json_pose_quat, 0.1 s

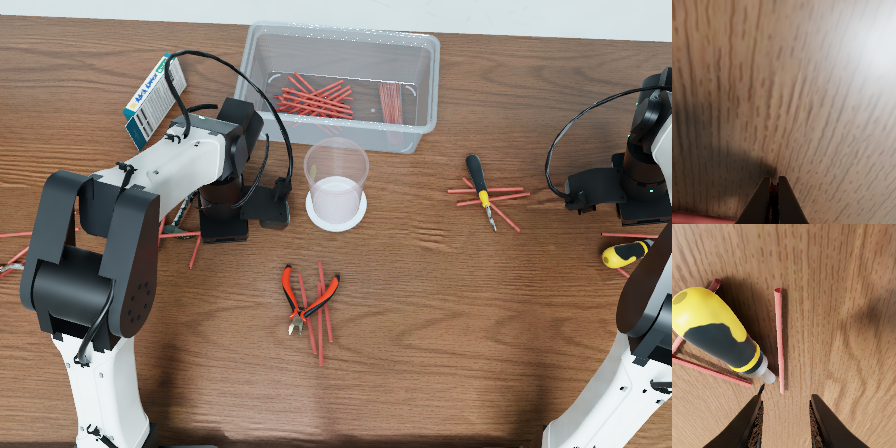R 383 -430 80, -1 -33 -94, 100 -1 -1, 24. L 355 182 17, -4 12 -99, -98 -18 2, 4. Camera 1 -2 858, 40 1 -91, 4 -100 0
{"right": {"position": [0.383, -0.430, 0.080], "rotation": [0.116, 0.699, 0.695, -0.121], "gripper": 0.024}, "left": {"position": [0.355, 0.182, 0.017], "rotation": [0.031, -0.765, 0.641, 0.053], "gripper": 0.004}}

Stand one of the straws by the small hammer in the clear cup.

{"right": {"rotation": [0.116, 0.700, 0.694, -0.120]}, "left": {"position": [0.358, 0.182, 0.022], "rotation": [0.033, -0.765, 0.641, 0.049], "gripper": 0.000}}
